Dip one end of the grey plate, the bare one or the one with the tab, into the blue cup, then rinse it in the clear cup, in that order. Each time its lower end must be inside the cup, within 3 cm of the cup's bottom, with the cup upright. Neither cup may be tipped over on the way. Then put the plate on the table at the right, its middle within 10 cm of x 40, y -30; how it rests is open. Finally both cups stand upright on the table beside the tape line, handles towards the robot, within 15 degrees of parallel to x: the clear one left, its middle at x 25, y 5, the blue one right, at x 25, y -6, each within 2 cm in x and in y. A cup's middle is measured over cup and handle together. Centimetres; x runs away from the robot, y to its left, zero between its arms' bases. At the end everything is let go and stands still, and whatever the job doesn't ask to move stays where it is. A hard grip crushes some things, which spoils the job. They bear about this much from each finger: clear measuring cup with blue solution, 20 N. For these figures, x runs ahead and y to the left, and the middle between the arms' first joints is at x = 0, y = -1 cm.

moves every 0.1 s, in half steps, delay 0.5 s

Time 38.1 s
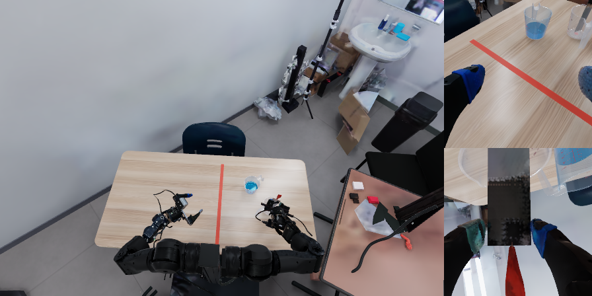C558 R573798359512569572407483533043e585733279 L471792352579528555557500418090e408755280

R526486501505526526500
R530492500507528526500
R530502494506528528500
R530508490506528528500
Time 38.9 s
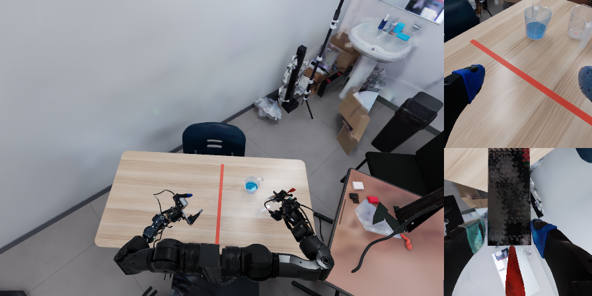C558 R581779359512568572426457553043e586724272 L471792352579528555557500418090e408755280

R525522487503528526500
R525522489503528526500
R523524489504528528500
R522522491504528528500
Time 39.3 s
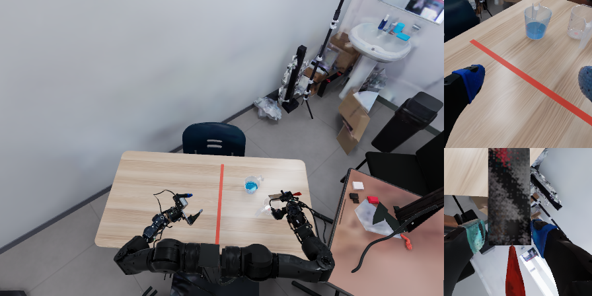C558 R586782357512568573448442563043e585723271 L471792352579528555557500418090e408755280

R518524491504526528500
R516526493504526528500
R516528493504526528500
R514528495504526528500
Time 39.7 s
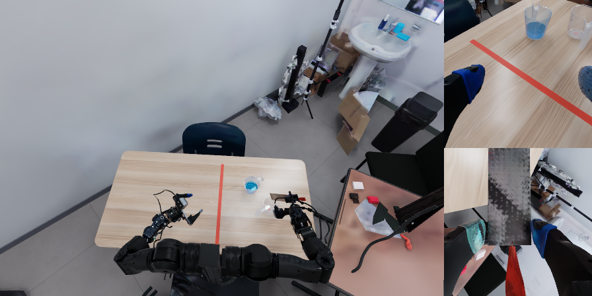C558 R590787355512568572474432568043e585723271 L471792352579528555557500418090e408755280

R512530497502526528500
R508530498502524528500
R508530500504526528500
R508530500504526528500
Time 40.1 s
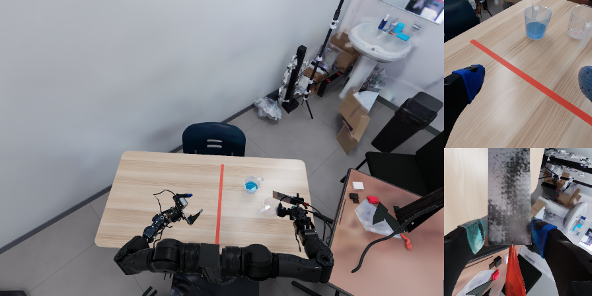C558 R594791353513568572502427569043e586723272 L471792352579528555557500418090e408755280

R506532502504526530500
R506532502504526530500
R506532502502526528500
R504532502502526528500
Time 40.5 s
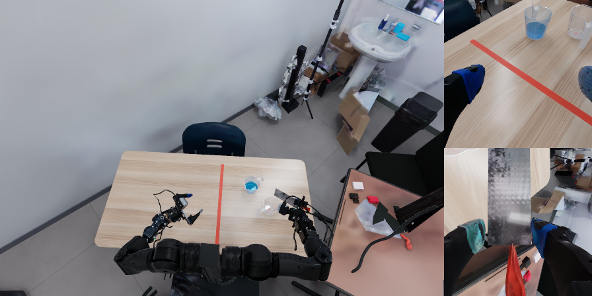C558 R596797353513569571529429564043e586726274 L471792352579528555557500418090e408755280

R502532504504526530500
R500534504502524530500
R500534504502524528500e494534504
R498532504502526528500e492536502
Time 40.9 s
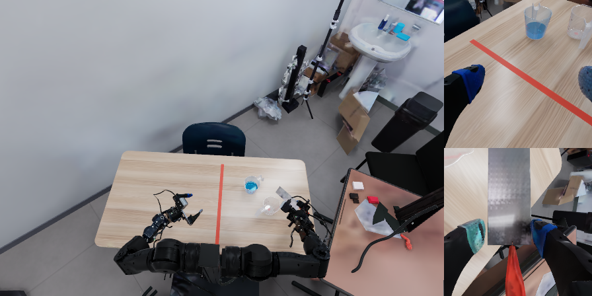C558 R598803353513570570555436554043e585729277 L471792352579528555557500418090e408755280

R496536502502528530500
R494540498500526530500
R488538503502526532500
R486538503502526532500
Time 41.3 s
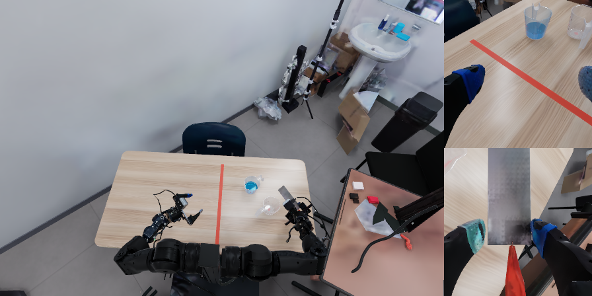C558 R598810353511572569575449542043e585734279 L471792352579528555557500418090e408755280

R482540503500524532500
R480540503500524532500
R478546505502524532500
R476550507502524530500
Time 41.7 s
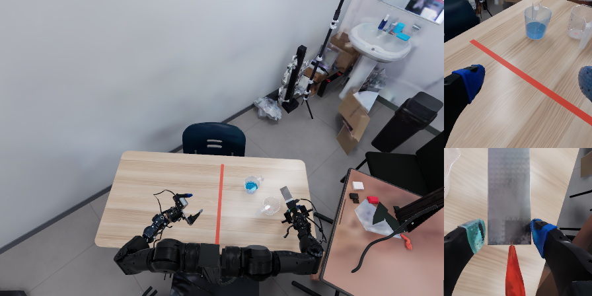C558 R597817353509574567591466525043e583740280 L471792352579528555557500418090e408755280

R482532507501514520500
R484526509501508512500
R490528509501508510500
R492528508503508510500
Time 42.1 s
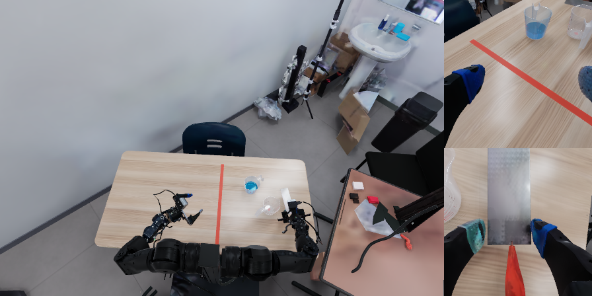C558 R594826353505576565599487508043e580746282 L471792352579528555557500418090e408755280

R491516511504504508500
R497510510
R499510510
R496512508
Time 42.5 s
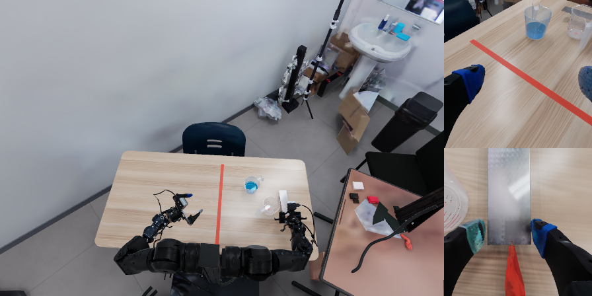C558 R591833353503577564600497500043e577752285 L471792352579528555557500418090e408755280

R496510508
R496510506
R496512506
R496508506
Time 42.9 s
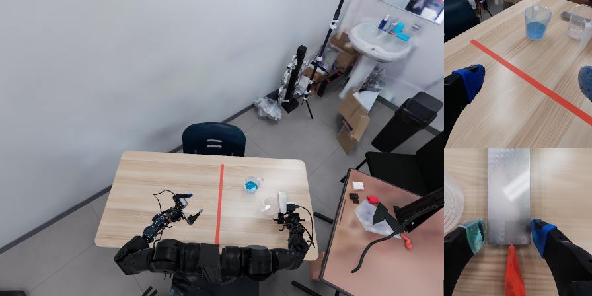C558 R591837353502577564600500498043e574756287 L471792352579528555557500418090e408755280

R494504504
R494504502
R494502502
R494502500
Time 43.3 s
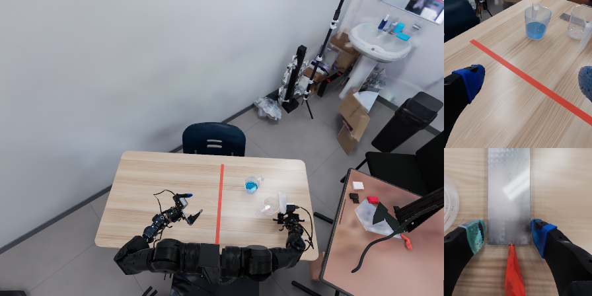C558 R591839354502576565600500497043e572758289 L471792352579528555557500418090e408755280

R494502500
R494502500
R496502500
R496502500
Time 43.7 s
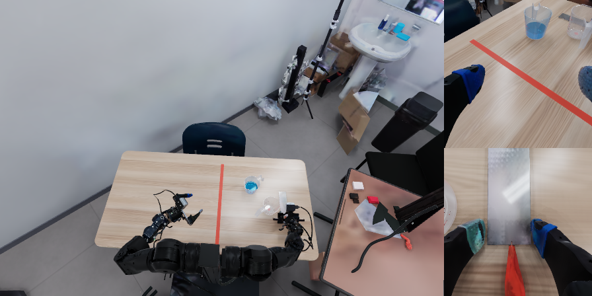C558 R591839355502575566600500497043e571759290 L471792352579528555557500418090e408755280

R496502500
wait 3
R498502498498500500514
R498502498498500500512
R500502498498500500508
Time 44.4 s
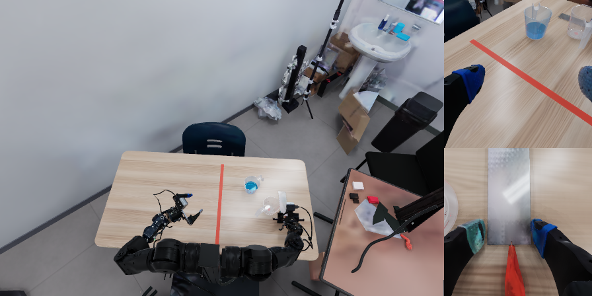C558 R591839355502575566600500497043e571759290 L471792352579528555557500418090e408755280

hold
hold
hold
R500492494
R501482490
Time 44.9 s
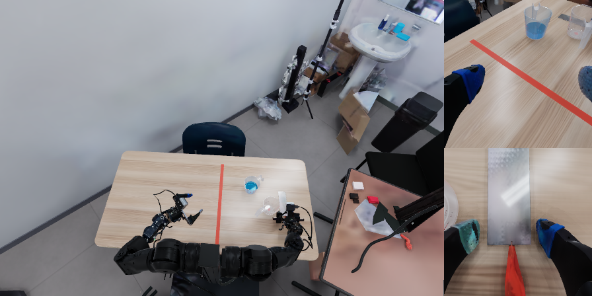C558 R590839355502575566600500497054e571759290 L471792352579528555557500418090e408755280

R513450485
R527418484504504500500
R543400520508510498500
R547402552508512498500
R523408583510514501494
R503416598512514503494e493506524
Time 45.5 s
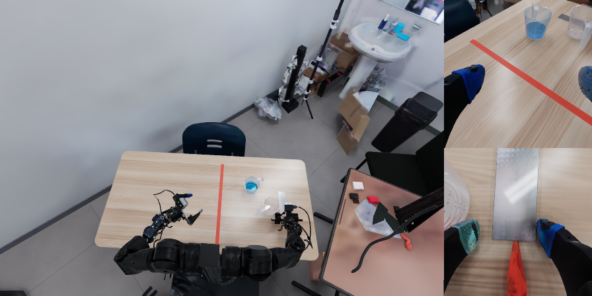C558 R587838352498578563600502500054e574756287 L471792352579528555557500418090e408755280

R483438591510512505488e483520527
R464458580511510509488
R463472562506508508488
R459478556506508506493
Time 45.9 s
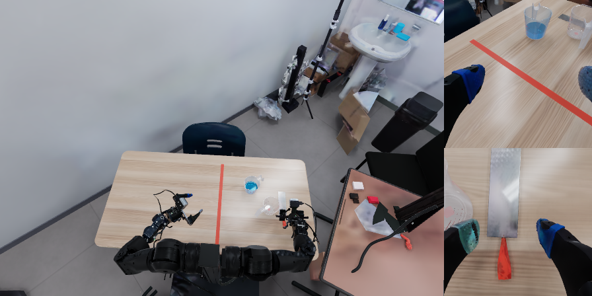C558 R592823357502578562600502494052e579749284 L471792352579528555557500418090e408755280

R453480555506508506500
R443486551504504508500
R439484549504504508500
R440486545502504506500
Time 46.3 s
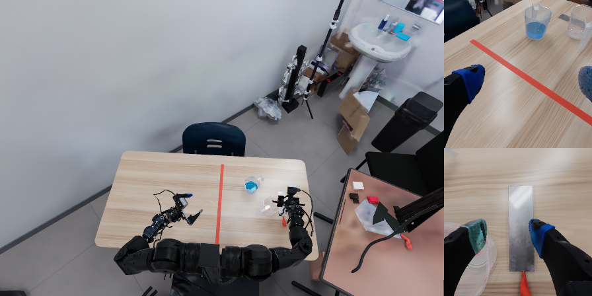C558 R585816371501577564599507490036e576752290 L471792352579528555557500418090e408755280

R446486539502502506500
R466486530504502504500
R475486523504504502500
R479488521502506502500
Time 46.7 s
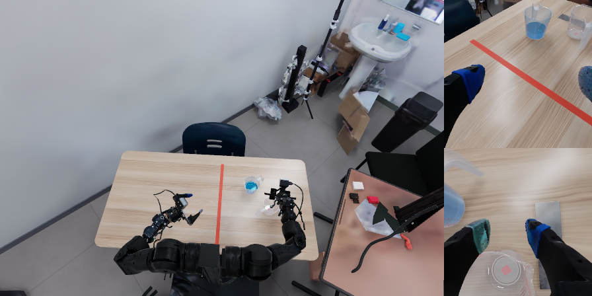C558 R574815380500577564598511487033e572754296 L471792352579528555557500418090e408755280

R477488521
R481488519504502502500
R489490515
R495490514502504502500
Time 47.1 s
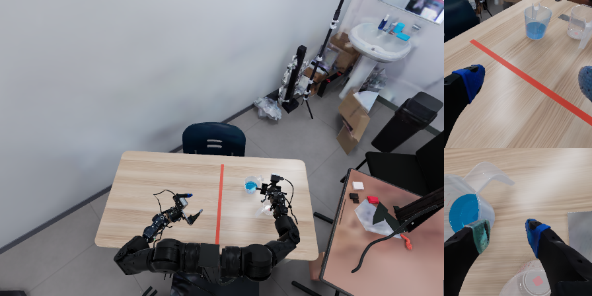C558 R564814385498577563598514487033e568756300 L471792352579528555557500418090e408755280

R497490514
R499490514502506502500
R499490512
R499490512
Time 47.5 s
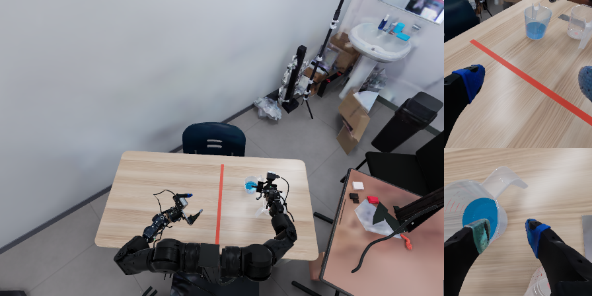C558 R558814387496577564598516487033e566757302 L471792352579528555557500418090e408755280

R505490510e494506500
R508492508
R510492505504504502500
R512496503
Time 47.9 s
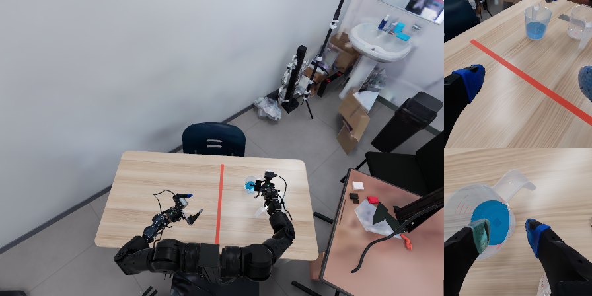C558 R555813389495578563598517487033e564757304 L471792352579528555557500418090e408755280

R514494503
R514492505504506500500
R508492506
R506496504
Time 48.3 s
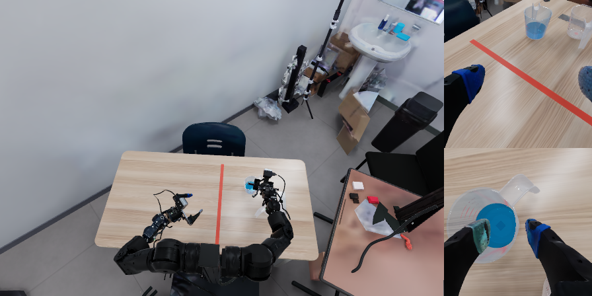C558 R554813389495577563598516487033e563758304 L471792352579528555557500418090e408755280

R504496502
R504498500
hold
hold
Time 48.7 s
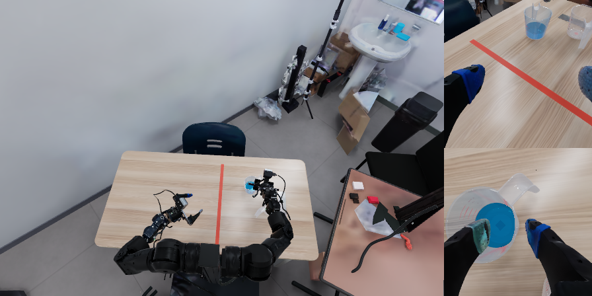C558 R555813390496577564598517486033e563758304 L471792352579528555557500418090e408755280

hold
hold
R502514500
R504526500
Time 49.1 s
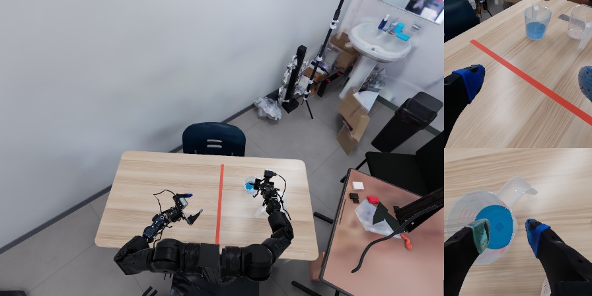C558 R556812390496577564598517486033e563758304 L471792352579528555557500418090e408755280

R502532498
R494522498
R494516500
R494518500
R492520500
R492518500
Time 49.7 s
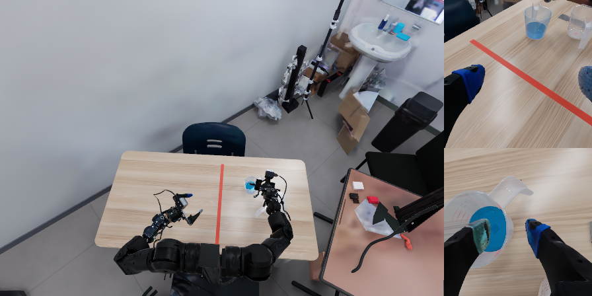C558 R557815390497576565597517484033e562759305 L471792352579528555557500418090e408755280

R492518500
R492518500
R492510502
R494504502500498500494
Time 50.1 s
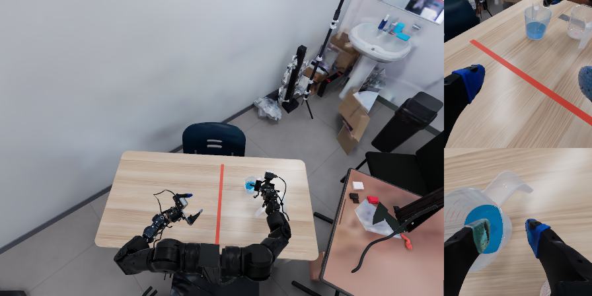C558 R557818390497576565597517484033e561759305 L471792352579528555557500418090e408755280

R496500502500498500494
R496500500500498500488
R494500500500498500488
R496502500500500500488
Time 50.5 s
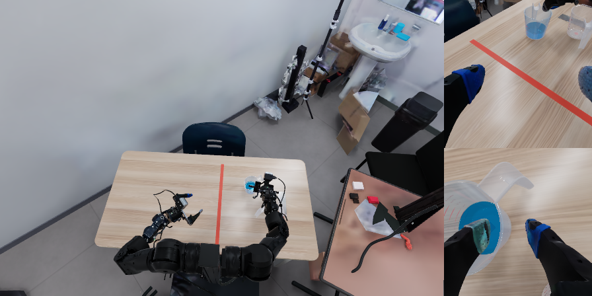C558 R556821390497577564597517484033e559760306 L471792352579528555557500418090e408755280

R496502500500500500489
R496500500500498500491
R498500500500500500495
hold
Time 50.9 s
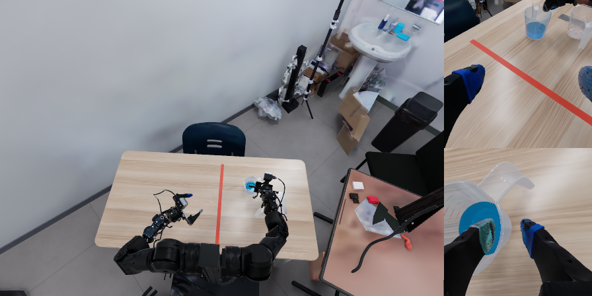C558 R556821390497577564597517484019e559760306 L471792352579528555557500418090e408755280

hold
hold
hold
hold
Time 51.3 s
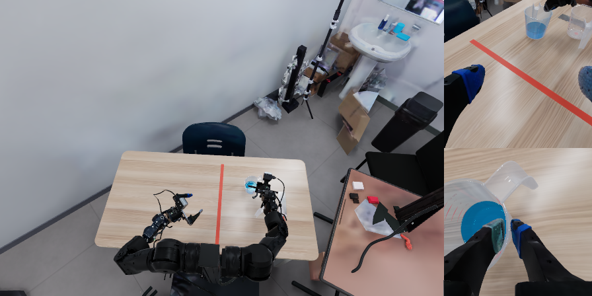C558 R556821390496576564597517485004e559760306 L471792352579528555557500418090e408755280

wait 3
R500486500
R500474500
R485458489
R473450475502502500500
R456464462502504502500
R447482453
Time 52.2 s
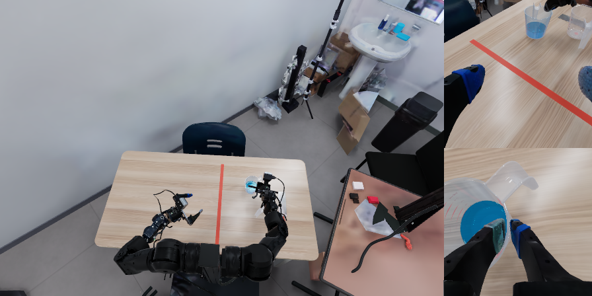C558 R556821390498577564597517484004e560760306 L471792352579528555557500418090e408755280

R449494451502502500500
R451494451502504500500
R451492449502504502500
R449494447502504502500
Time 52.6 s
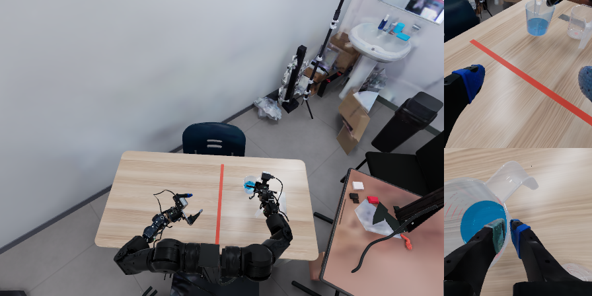C558 R550814386499577564597516482004e563760301 L471792352579528555557500418090e408755280

R451496445504504500500
R449498445504504500500e446560435
R445502441
R440506437498506508500
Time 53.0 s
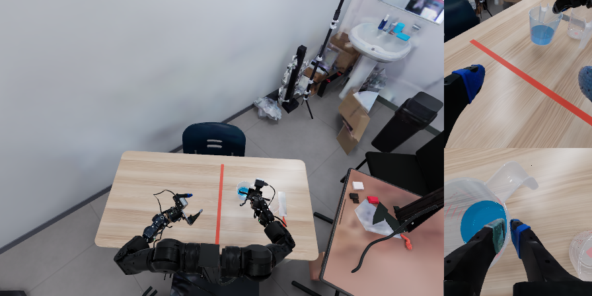C558 R540814374501578563596517478004e564764294 L471792352579528555557500418090e408755280

R447506439498506506500e422542428
R449502447500508506500
R464504464500504506500
R475506473
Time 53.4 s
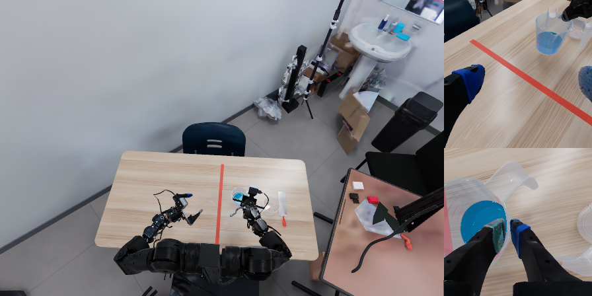C558 R533813364506576564596514475004e558770284 L471792352579528555557500418090e408755280

R483506479502502500500e460506466
R481508477502504502500e452506463
R477510479
R487510491
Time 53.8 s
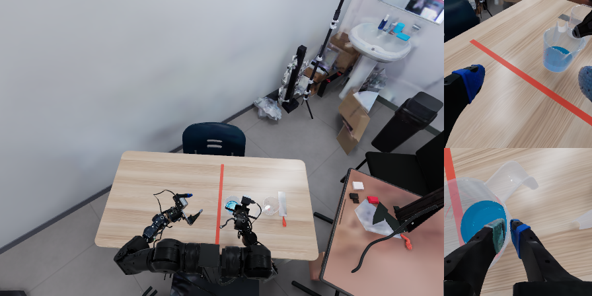C558 R523815353506578563594516471004e546777272 L471792352579528555557500418090e408755280

R498508502
R500512502e463502486
R500514502e457502484
R498516498
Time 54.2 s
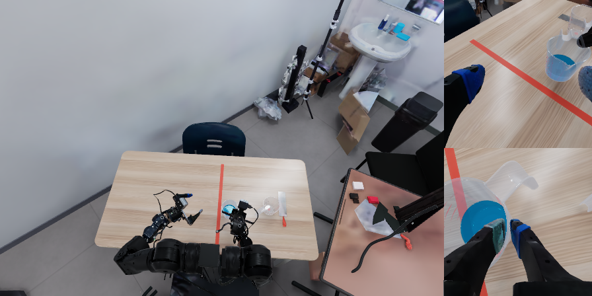C558 R521817348507578562594517469004e540778267 L471792352579528555557500418090e408755280

R498516500
R500508502
hold
hold
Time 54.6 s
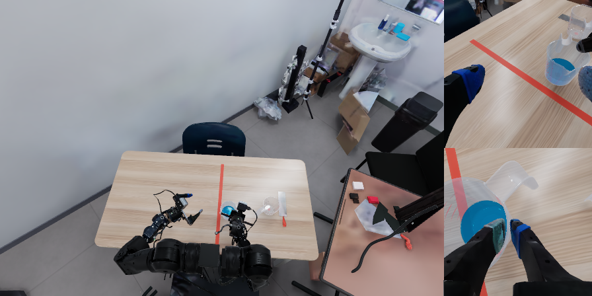C558 R521819349508577564594516469004e536778265 L471792352579528555557500418090e408755280

R500498504
R500498504
hold
R500498502500500500526
